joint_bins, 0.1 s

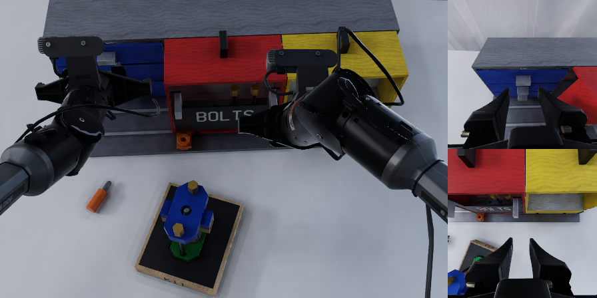R joints 39 99 -81 -13 56 41, 351 -75 164, 42 7 -90, 6 -100 -5, 27. L joints -19 96 -54 -68 -18 54, 461 214 155, 86 5 -50, 6 -100 0, 46. Camera -9 17 755, 48 0 -88, 1 -100 0

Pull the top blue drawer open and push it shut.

128 128 128 128 128 128 69 130 135 122 134 129 122 120
